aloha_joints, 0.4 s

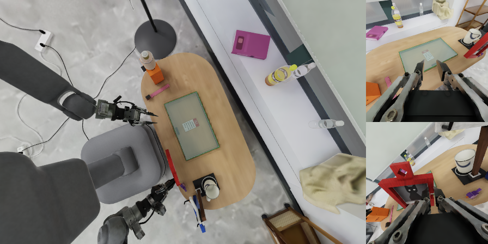R joints -61 31 -54 118 55 46 51, 281 -160 190, 86 15 -49, -9 -89 -45, 14. L joints 73 -20 26 -123 -40 -5 -29, 306 154 212, 72 -40 -57, -49 -87 0, 31. Camera 411 54 841, 2 6 -100, 93 -37 0
[1.272, -0.348, 0.453, -2.152, -0.697, -0.084, -0.500, 0.36, -1.060, 0.539, -0.937, 2.061, 0.967, 0.808, 0.898, 0.16]

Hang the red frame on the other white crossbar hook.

[1.272, -0.348, 0.453, -2.152, -0.697, -0.084, -0.500, 0.36, -1.565, 0.591, -0.426, 1.952, 0.881, 0.813, 0.596, 0.00]
